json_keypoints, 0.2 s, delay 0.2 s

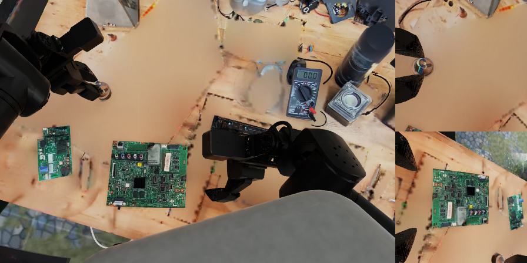R 314 -7 76, 3 54 -84, 100 -5 0, 92. L 528 243 52, 15 -31 -94, -90 -44 0, 27. Camera 149 16 964, 27 -1 -96, -3 -100 0
{"right": {"points": [310.6, -71.7, 176.7, 258.0, -3.8, 75.9, 369.9, -9.6, 75.9]}, "left": {"points": [510.7, 279.5, 165.1, 507.0, 232.4, 52.3, 549.7, 253.1, 52.2]}}

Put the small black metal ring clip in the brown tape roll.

{"right": {"points": [310.4, -71.1, 177.9, 257.5, -3.2, 77.2, 369.8, -8.6, 77.2]}, "left": {"points": [510.4, 277.1, 155.2, 519.0, 236.0, 42.4, 537.0, 244.7, 42.3]}}
